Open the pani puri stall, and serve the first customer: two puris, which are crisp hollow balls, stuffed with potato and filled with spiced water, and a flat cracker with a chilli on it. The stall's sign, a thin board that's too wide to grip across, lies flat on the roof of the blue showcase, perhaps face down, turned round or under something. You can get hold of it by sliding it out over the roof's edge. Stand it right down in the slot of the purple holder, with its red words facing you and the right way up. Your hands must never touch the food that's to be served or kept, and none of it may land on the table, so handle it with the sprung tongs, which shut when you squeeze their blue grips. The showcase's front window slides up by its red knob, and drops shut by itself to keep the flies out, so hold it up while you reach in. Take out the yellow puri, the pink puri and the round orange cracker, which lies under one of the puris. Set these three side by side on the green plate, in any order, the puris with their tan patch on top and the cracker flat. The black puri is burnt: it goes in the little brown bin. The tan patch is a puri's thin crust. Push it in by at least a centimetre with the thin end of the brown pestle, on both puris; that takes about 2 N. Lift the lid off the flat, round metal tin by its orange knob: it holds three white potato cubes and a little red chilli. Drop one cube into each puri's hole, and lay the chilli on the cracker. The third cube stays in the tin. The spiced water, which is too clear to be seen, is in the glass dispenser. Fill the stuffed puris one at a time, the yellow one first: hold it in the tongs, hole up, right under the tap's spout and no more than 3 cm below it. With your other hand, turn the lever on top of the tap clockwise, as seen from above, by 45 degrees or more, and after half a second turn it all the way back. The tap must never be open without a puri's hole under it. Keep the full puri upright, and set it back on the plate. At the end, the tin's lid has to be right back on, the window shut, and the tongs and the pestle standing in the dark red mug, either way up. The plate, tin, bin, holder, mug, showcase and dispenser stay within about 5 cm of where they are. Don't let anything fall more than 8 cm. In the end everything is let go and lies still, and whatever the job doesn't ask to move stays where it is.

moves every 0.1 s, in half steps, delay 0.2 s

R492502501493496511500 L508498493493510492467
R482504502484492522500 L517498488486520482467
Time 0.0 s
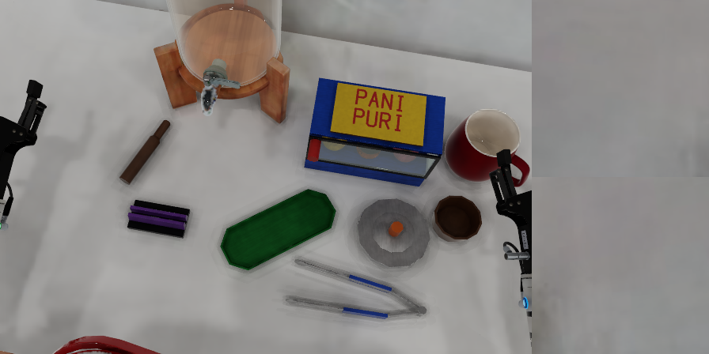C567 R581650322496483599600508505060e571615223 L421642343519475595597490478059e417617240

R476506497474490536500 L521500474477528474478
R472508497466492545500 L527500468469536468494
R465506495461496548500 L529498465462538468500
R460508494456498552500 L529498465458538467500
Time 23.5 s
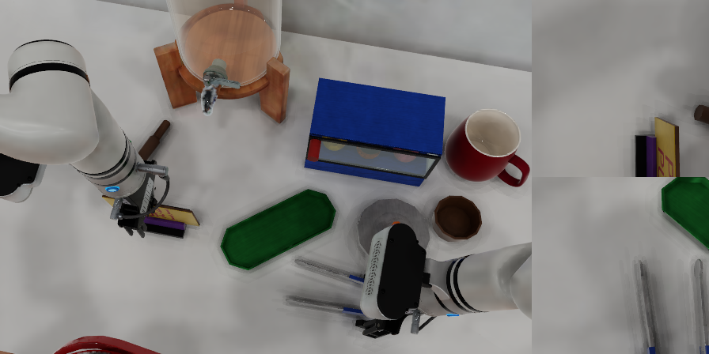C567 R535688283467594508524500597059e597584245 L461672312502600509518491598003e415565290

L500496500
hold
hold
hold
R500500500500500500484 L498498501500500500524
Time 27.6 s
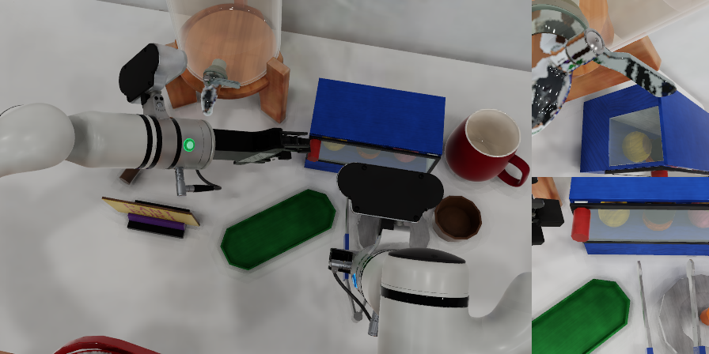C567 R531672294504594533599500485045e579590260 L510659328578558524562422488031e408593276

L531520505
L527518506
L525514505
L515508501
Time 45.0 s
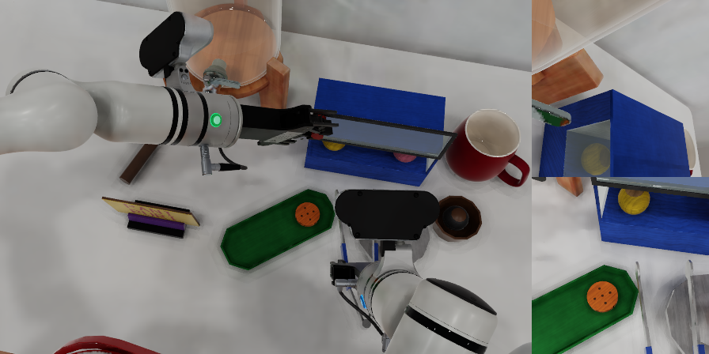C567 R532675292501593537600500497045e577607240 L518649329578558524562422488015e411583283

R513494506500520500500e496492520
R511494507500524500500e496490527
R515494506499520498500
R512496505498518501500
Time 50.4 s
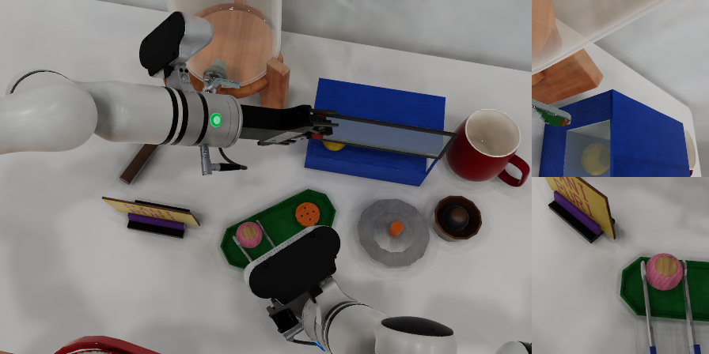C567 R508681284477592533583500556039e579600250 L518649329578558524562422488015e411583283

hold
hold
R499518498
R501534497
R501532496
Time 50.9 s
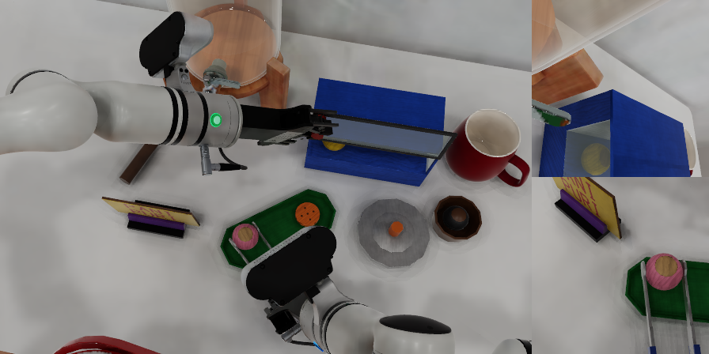C567 R507681284477592533582500557039e579600250 L518649329578558524562422488015e411583283

R499524498
R497512499
R498504501e499508490
R498502501500500500514e499508490
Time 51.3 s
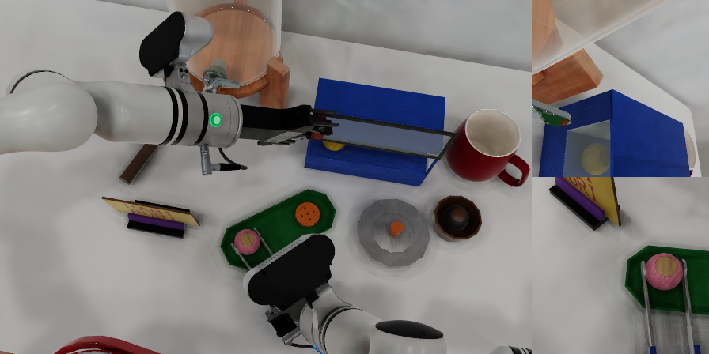C567 R508687283477592533582500557039e578602248 L518649329578558524562422488015e411583283

hold
hold
R500500500502500499492
R500500500502500499491
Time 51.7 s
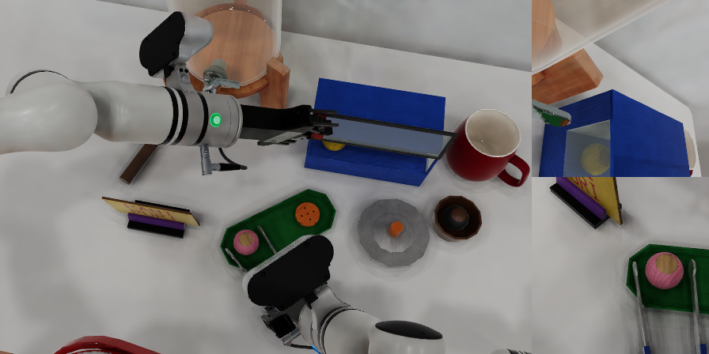C567 R507687283477592533582500558052e578603247 L518649329578558524562422488015e411583283

R499500496500500500494
hold
hold
hold
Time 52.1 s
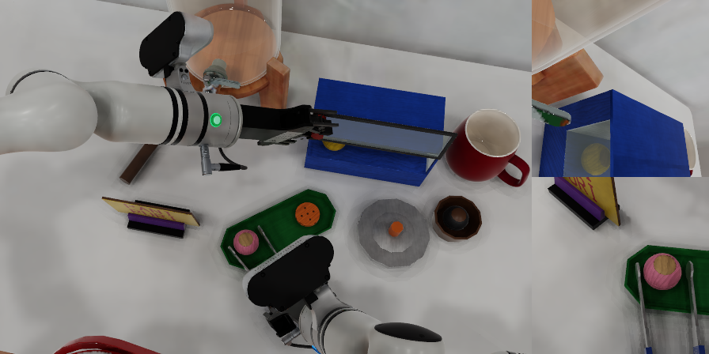C567 R508687284477591533582499557045e578603247 L518649329578558524562422488015e411583283

R501476497
R505452496
R527444512500506500500
R548452524500510500500
R562468537499518498500
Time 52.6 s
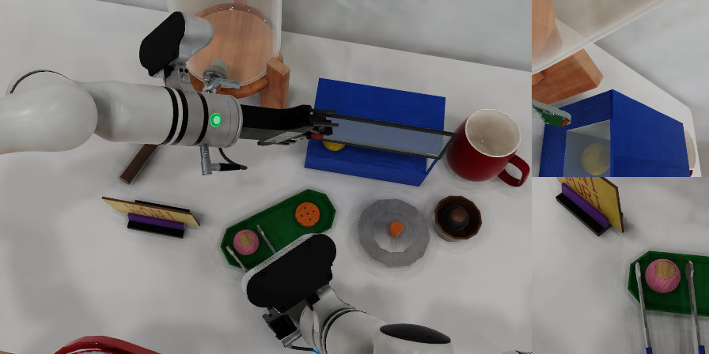C567 R508681283477592533582500557045e580601247 L518649329578558524562422488015e411583283

R567480539499522498500
R562486537499522498500
R557492532497522499500
R551498528497522499500e512502484
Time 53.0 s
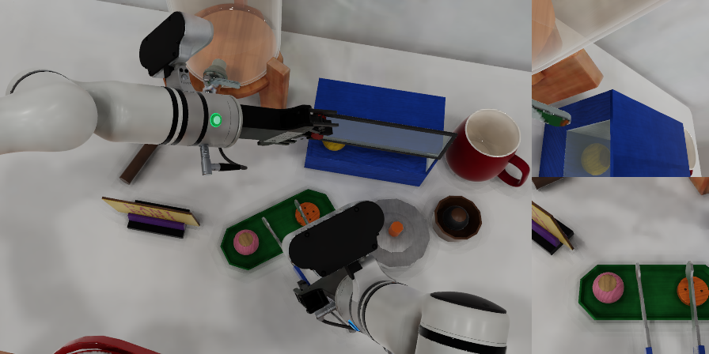C567 R519675289481592535589501546045e586596247 L518649329578558524562422488015e411583283

R548500524499522498500e507506483
R536502514497518499500
R528498514499512498500
R525496513499510498500
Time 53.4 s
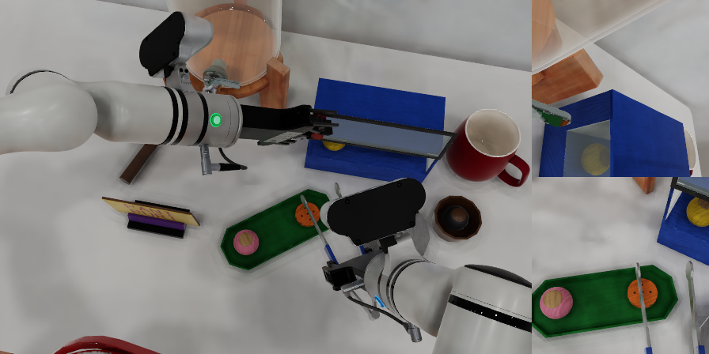C567 R528674294487592536594501533045e588595245 L518649329578558524562422488015e411583283

R521496512500508500500
R518496511500506500500
R518496509500506500500
R518496509499506498500
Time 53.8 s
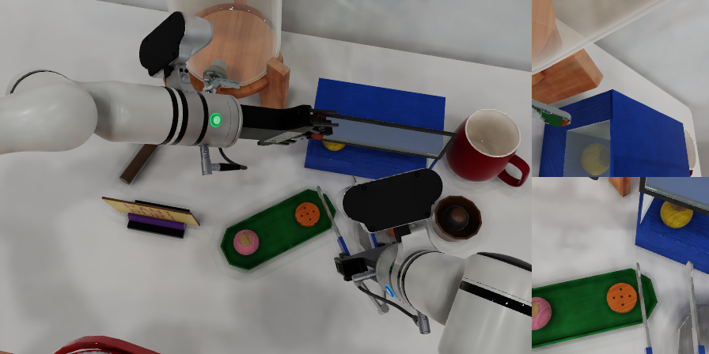C567 R532674296489593536596501527045e589595245 L518649329578558524562422488015e411583283

R518498509499506498500
R513498508
R508498506
R503498503
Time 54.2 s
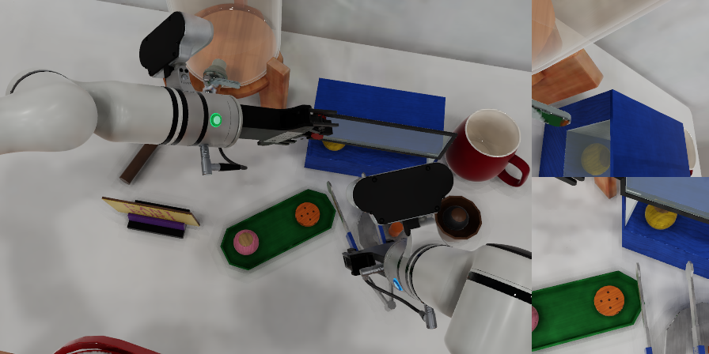C567 R535673297491593536597500524045e590594245 L518649329578558524562422488015e411583283

R503498503
R503498503
hold
hold
hold
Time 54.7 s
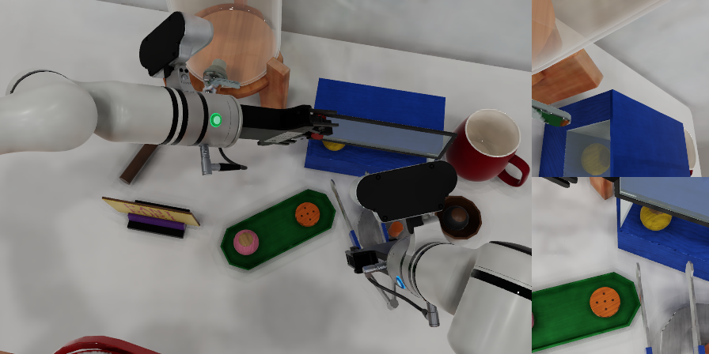C567 R536673297491593536597500523045e590593246 L518649329578558524562422488015e411583283

R493504525
R486506549496500499500
R481504559
R480502555496500499500
R483502545
R484500541
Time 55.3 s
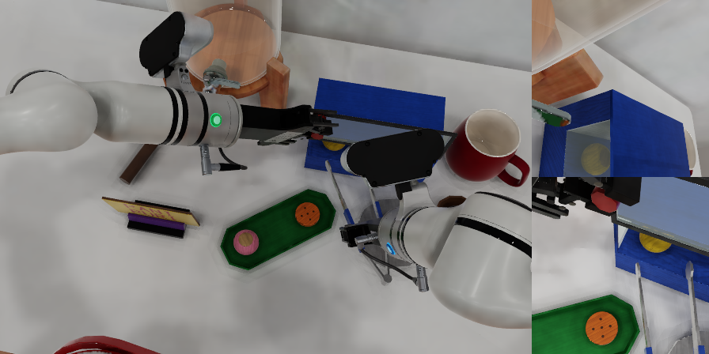C567 R534674307492594534597500523045e586592252 L518649329578558524562422488015e411583283

R486502534
R489502531
R490502516498500501488
R495502504498500501488
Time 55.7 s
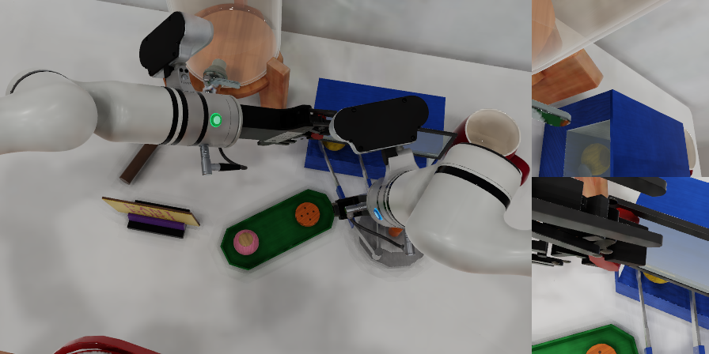C567 R532674315493594533597499523045e581591257 L518649329578558524562422488015e411583283

R496502499500500500492
R497500499500500500495
R499500498500500500495
R499500498500500500494
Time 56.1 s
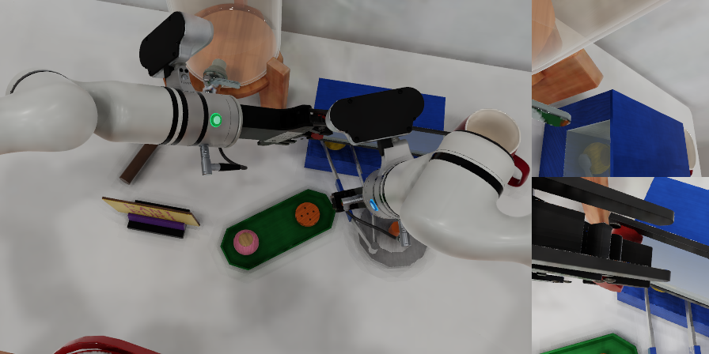C567 R531674316493594533597500523039e580591258 L518649329578558524562422488015e411583283

R503494482500500500505
R508486466
R517488448
R523492436
R517498450e524514463
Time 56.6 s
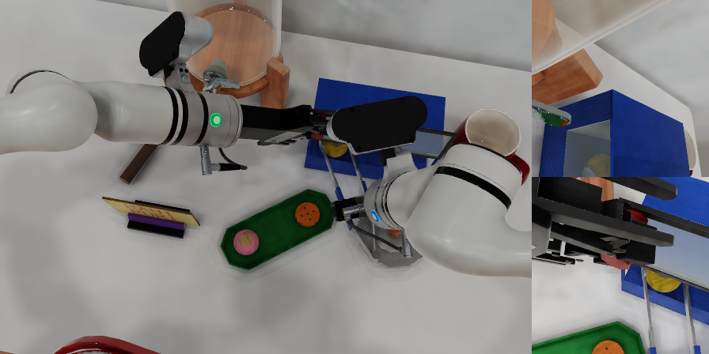C567 R531673312492594533597500523039e582591256 L518649329578558524562422488015e411583283

R495510458502492499500e510524465
R468518454505484503500
R466518454503484503500
R464516467505484503500
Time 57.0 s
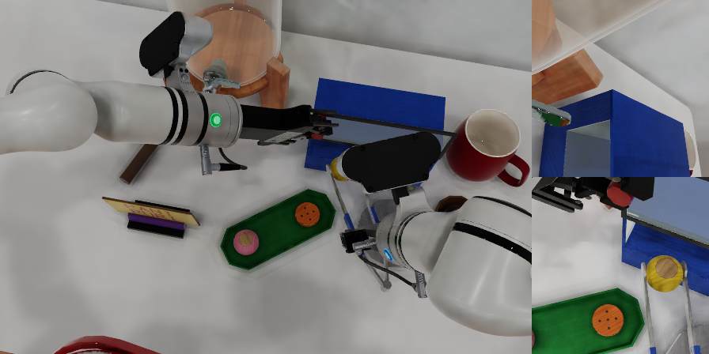C567 R532673301491594533596499527039e586594250 L518649329578558524562422488015e411583283

R461518471505484503500
R458518469503484503500
R467514477505486503500
R475510483503490503500
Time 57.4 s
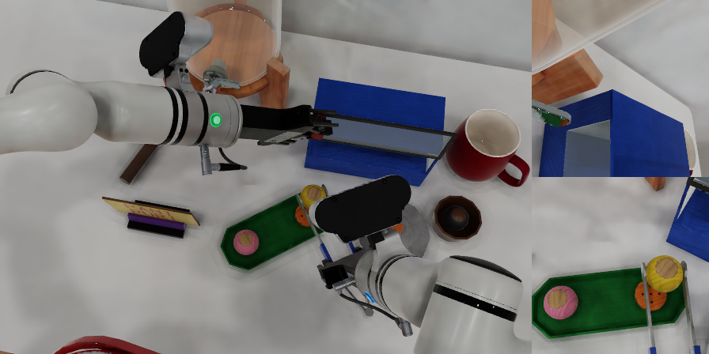C567 R525677294486593535593500538039e586598246 L518649329578558524562422488015e411583283

R479508486503494501500
R482506489503494501500
R484506488503494501500
R487506492503494501500
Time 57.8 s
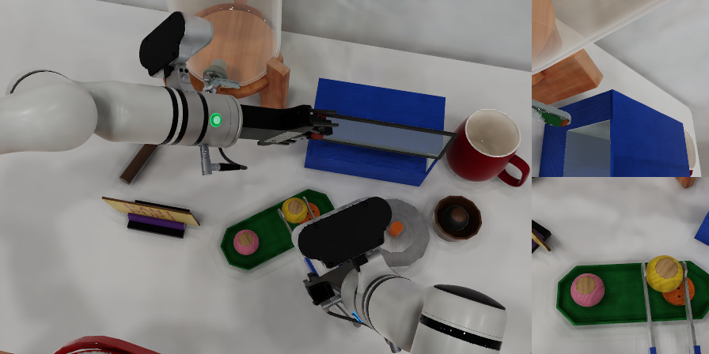C567 R520679291483592536590500544039e584600244 L518649329578558524562422488015e411583283

R487506492
R487504492500496500500
R489506491502494499500
R492504494
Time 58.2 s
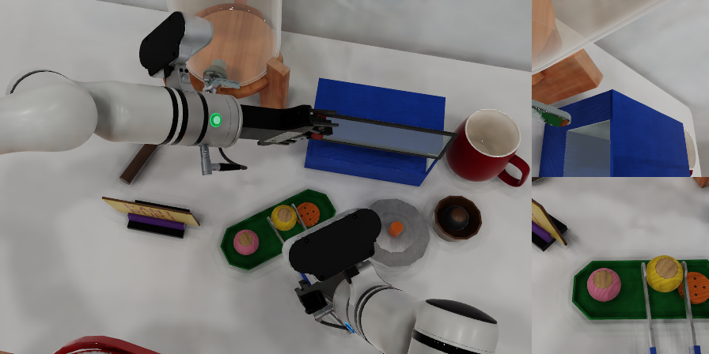C567 R518680289481591536588500547039e584601243 L518649329578558524562422488015e411583283

R497502497
hold
hold
hold
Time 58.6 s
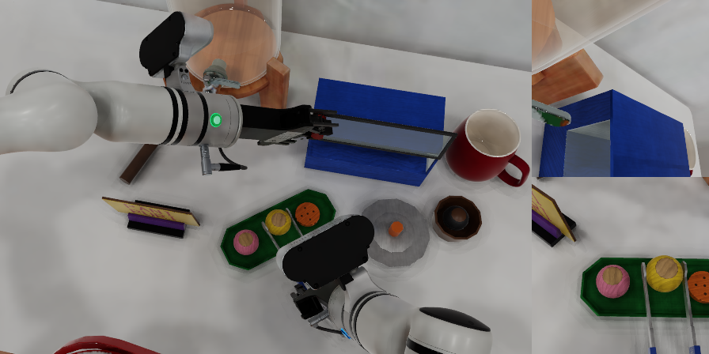C567 R516681288480591536587499549039e583602242 L518649329578558524562422488015e411584283

R498516501 L501520502
R496532501 L499538503
R500532500 L500552500
R500524500 L500554500
R501512502 L500548500
R500504500 L500538500
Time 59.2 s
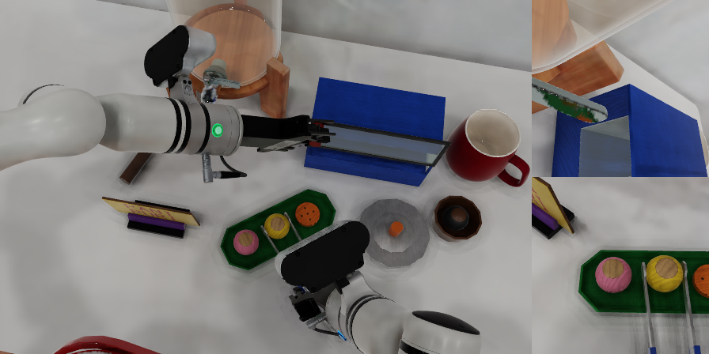C567 R516686288480591536587500549039e582603241 L518656330578558524562423486015e413589280

R500502500498500501521 L500530500
R500502500498500501521 L500526500
R501500502500502500514 L500516500
L500506500
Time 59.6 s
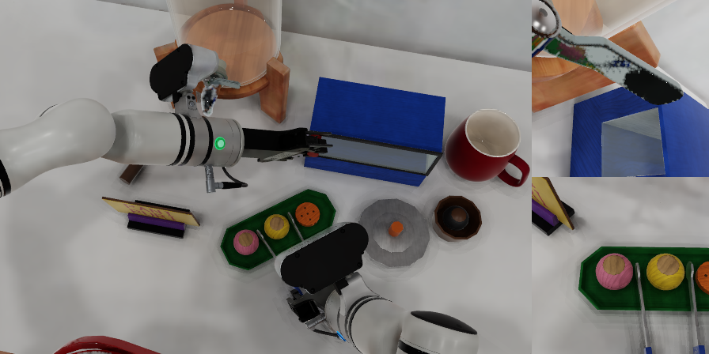C567 R516687288480591536587500549052e582603241 L518664330578558524562423486015e417595277

L500502500499498498517
L500502500499498498517
L503502495497498499513
L505502490
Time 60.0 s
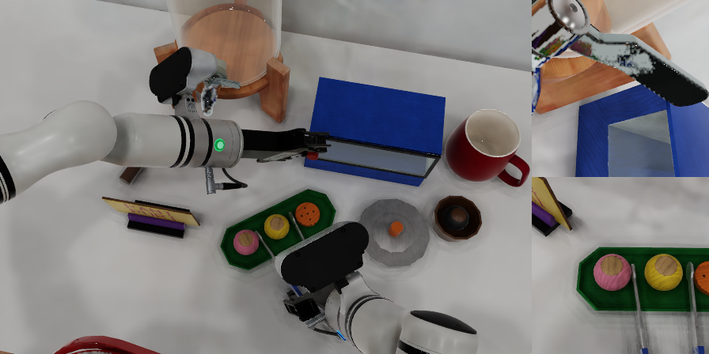C567 R516687288480591536587500549059e582603241 L517665331578558525562423487024e417597276

L504502492
L501502496
hold
hold
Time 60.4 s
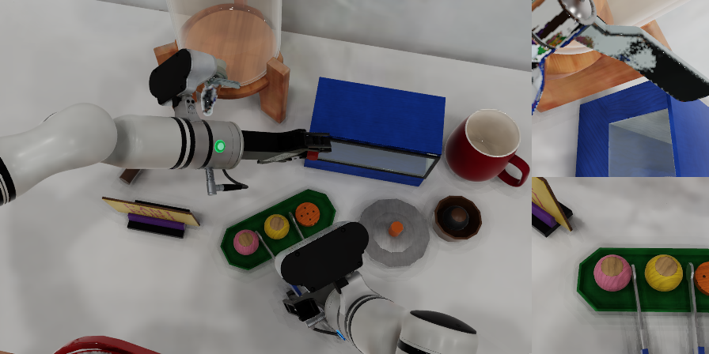C567 R516687288480591536587500549059e582603241 L518665331578558525562422488031e417597276

hold
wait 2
R505474490 L481486494
R512446479 L463472489
R509438489503498510477 L437482501504504513506
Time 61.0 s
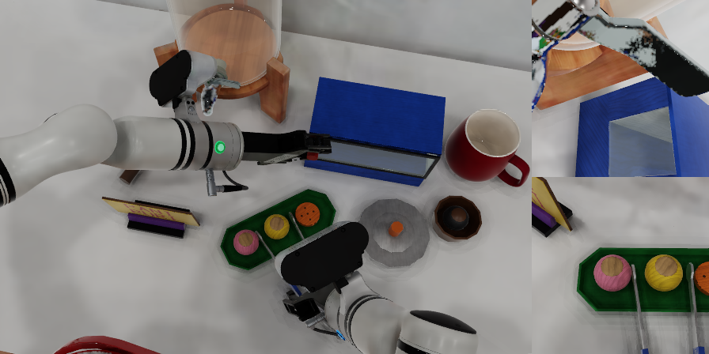C567 R516686288480591536587500548059e583603241 L518664330578558524561422488031e416596276

R506444498504498518477 L427498509507506523506
R500454513507498527485 L426506518511508528500
R492462521509498533500 L426512520512510532500
R501480516505502522500 L451508516509508522500
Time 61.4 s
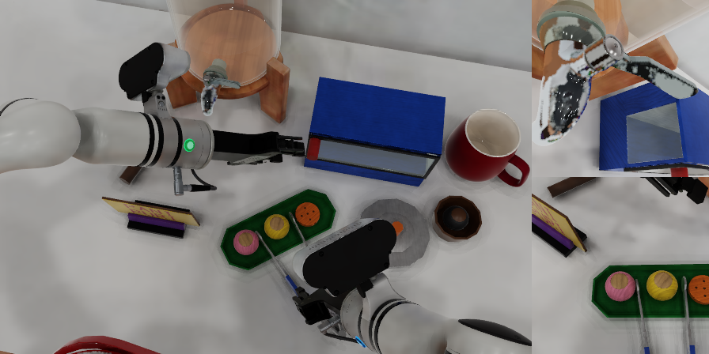C567 R516674286470588537586508550038e590598238 L506663328573565523568429486036e408589278

R501480516506502519500e522486463 L452506515507508521500
R488470523509500529500e525484460 L439514513507510527500
R495478518505502522500 L452508515507508521500
R498476520507504521500 L454508515505510522500
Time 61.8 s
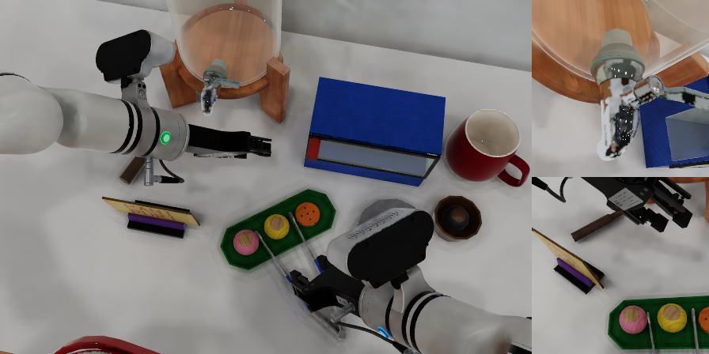C567 R513668290454578542583522551036e597594231 L494666330561576523579443478037e406580282

R488464527511504528500 L439516513505512528500
R494476519507504521500 L450508514505508522500
R494476519509504520500 L452508514505508522500
R485464526515504527500 L440514515504512526500
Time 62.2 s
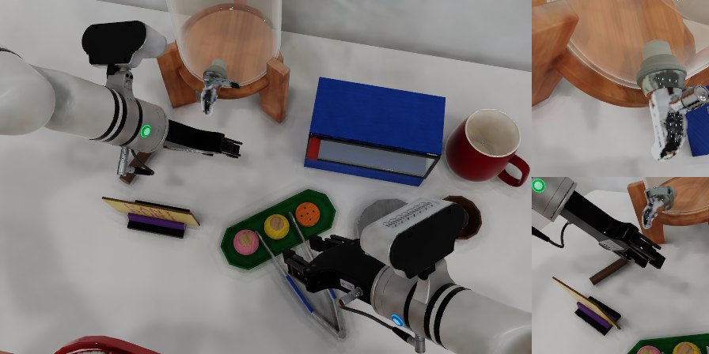C567 R511662295442566547579533551036e600591226 L484669332550584521586457471037e406575285

R492474520511504520500 L452508515502508520500
R492472520510506518500 L452508514502508520500
R484460528516510522500 L439514513502512527500
R486470521512508517500 L452510514500508521500
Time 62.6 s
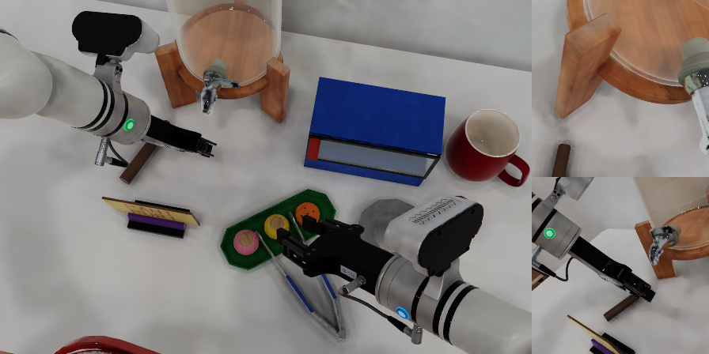C567 R508655299434552554575541552036e600591224 L474672334538590520589471464037e408571286

R488478516511506513500 L454508515500510521500
R489476518513508513500 L443514512500514525500
R492482513509506510500 L454510509500508519500
R495494504 L463512510499508517500
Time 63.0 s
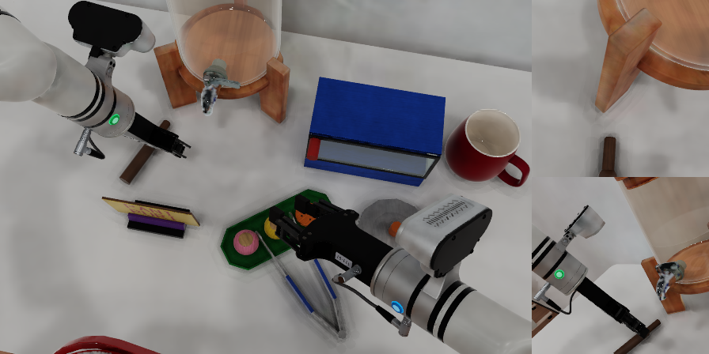C567 R506649304432539562573546551036e598595220 L462675336523596518589486457037e411570288

L459516511498510520500
L465514507497508518500
L489518504499504509500
L502524506
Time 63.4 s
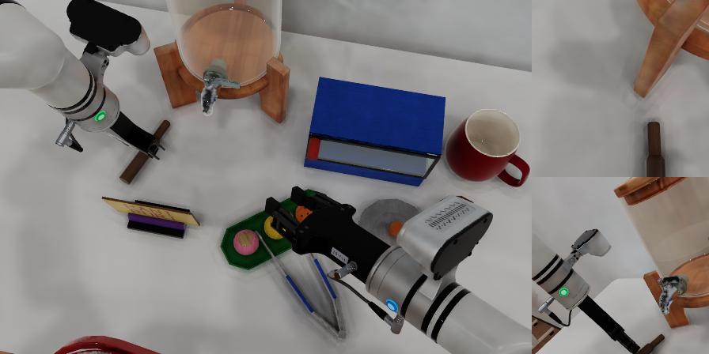C567 R505648305432535564572547551036e596597218 L453678338511598516587498451037e415570289

L504524505e511530494
L503520503e506526494
L499520498
L502516499
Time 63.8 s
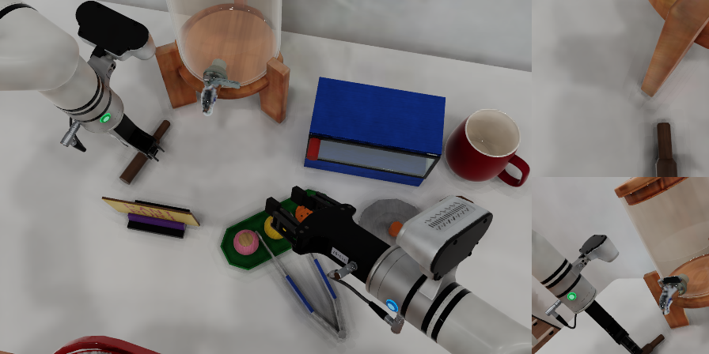C567 R505648305432535564572546551036e596597218 L452682340509598516587500450037e418574289

L503514503
L503514503
L503514501
L504508499
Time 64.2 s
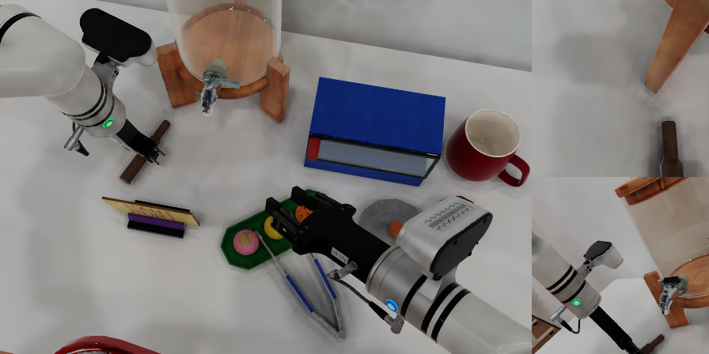C567 R505648305432535564572546551036e596597218 L452685340508598516587501450037e420577288

L504504499
hold
hold
hold
